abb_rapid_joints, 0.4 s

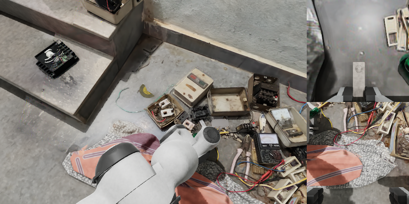R joints 0 -39 1 -158 0 121 46, 336 -255 329, 2 -1 -100, 1 -100 1, 78. L joints -25 41 0 -114 -2 155 -69, 537 10 13, -1 -1 -100, 100 1 -1, 14. Camera 263 118 1000, 37 20 -91, 50 -87 1
T_ROB_R: MoveAbsJ [0.2,-38.7,0.9,-158.1,-0.3,120.8,45.5], vmax, fine, tool0;
T_ROB_R: g_MoveTo 78.0;
T_ROB_L: MoveAbsJ [-24.8,41.2,-0.2,-114.1,-1.9,155.2,-68.7], vmax, fine, tool0;
T_ROB_L: g_MoveTo 13.6;

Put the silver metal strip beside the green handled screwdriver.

T_ROB_L: MoveAbsJ [-25.8,41.7,0.6,-113.2,-0.7,154.8,-69.5], vmax, fine, tool0;
T_ROB_L: g_MoveTo 9.3;
